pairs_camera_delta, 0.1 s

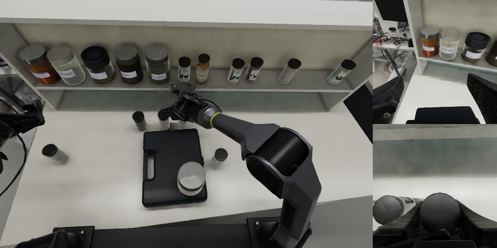R -9 -42 720, -5 2 100, 100 -1 5, 42. L -420 -36 455, -27 -54 80, 96 -23 17, 99. Camera 694, 3 -51 -86

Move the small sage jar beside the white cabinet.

R: position x=+2 y=-2 z=-5 rotation rx=+0.2 ry=+0.5 rz=+0.2 grip=-42 | L: position x=+0 y=+0 z=+0 rotation rx=+0.0 ry=-0.1 rz=+0.0 grip=+1
